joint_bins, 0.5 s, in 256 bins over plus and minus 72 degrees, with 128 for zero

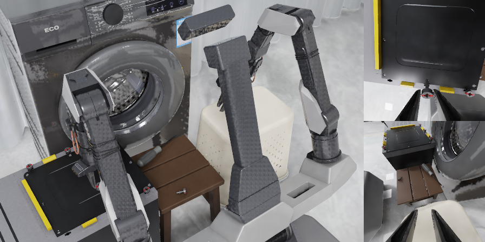R joints 14 97 -48 3 20 -58, 313 -200 466, 14 44 -88, 95 -31 0, 19. L joints -7 93 -51 34 3 -12, 231 314 479, -15 4 -99, 10 -99 -6, 17. Camera -581 575 1467, 61 -42 -67, -56 -83 0

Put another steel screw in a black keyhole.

128 128 128 128 128 128 54 154 135 121 143 122 159 0
